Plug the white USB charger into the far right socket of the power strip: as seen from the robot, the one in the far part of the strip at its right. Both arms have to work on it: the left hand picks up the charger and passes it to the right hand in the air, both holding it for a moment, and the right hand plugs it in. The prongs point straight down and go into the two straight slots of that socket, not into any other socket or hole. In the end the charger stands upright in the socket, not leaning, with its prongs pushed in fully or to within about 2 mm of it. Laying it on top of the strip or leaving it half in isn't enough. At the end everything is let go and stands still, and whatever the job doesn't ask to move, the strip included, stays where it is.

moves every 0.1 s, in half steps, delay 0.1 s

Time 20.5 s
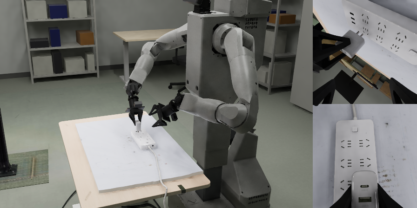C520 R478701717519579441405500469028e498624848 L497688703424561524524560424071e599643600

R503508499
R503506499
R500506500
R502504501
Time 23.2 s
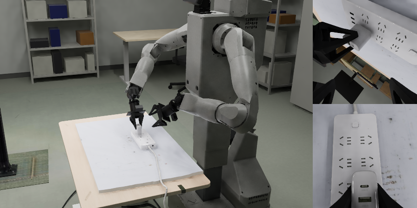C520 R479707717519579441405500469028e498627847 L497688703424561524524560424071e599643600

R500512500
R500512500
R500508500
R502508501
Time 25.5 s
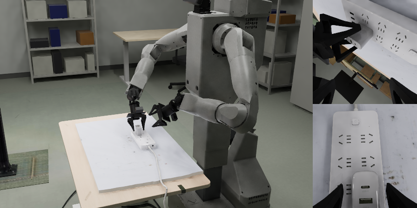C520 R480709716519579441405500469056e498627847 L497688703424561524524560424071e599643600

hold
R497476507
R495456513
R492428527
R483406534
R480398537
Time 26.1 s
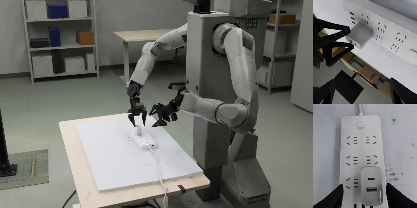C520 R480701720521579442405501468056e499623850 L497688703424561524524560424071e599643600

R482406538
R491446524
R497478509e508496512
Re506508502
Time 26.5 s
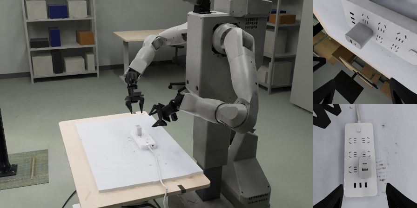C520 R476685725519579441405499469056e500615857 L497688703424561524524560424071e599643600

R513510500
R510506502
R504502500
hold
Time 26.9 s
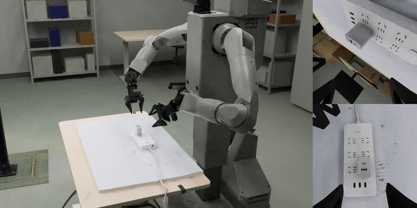C520 R476686725519579441405500469056e501615857 L497688703424561524524560424071e599643600

hold
hold
hold
hold
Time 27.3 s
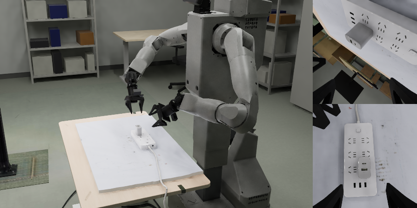C520 R476686725519579442405500469056e501616857 L497688703424561524524560424071e599643600

hold
hold
hold
hold
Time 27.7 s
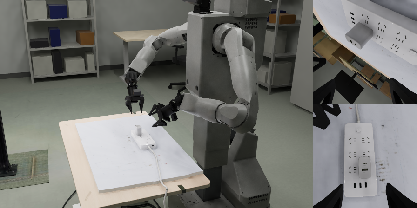C520 R477686725519579442405500469056e501616857 L497688703424561524524560424071e599643600

hold
hold
hold
hold
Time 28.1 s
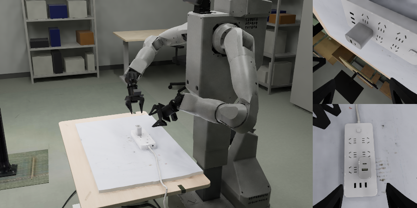C520 R477686725519579442405500469056e501616857 L497688703424561524524560424071e599643600

done
